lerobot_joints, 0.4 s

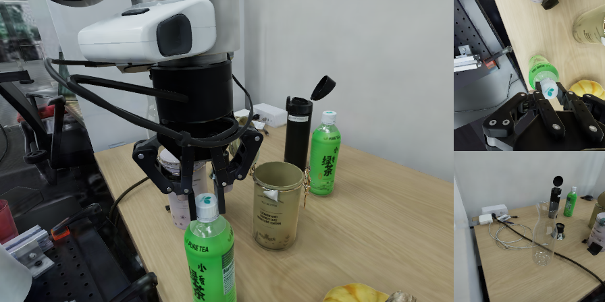R joints -6 -30 -37 -164 -27 137 97, 265 -209 202, 0 0 -100, 89 -46 0, 30. Camera 126 -414 394, 58 68 -44, 74 -67 -5
{"j1.pos": -5.7, "j2.pos": -29.6, "j3.pos": -37.2, "j4.pos": -164.2, "j5.pos": -26.6, "j6.pos": 137.1, "j7.pos": 97.3, "grip.pos": 34}

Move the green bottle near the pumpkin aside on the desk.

{"j1.pos": -3.8, "j2.pos": -32.7, "j3.pos": -36.3, "j4.pos": -155.7, "j5.pos": -23.9, "j6.pos": 126.2, "j7.pos": 96.0, "grip.pos": 0}
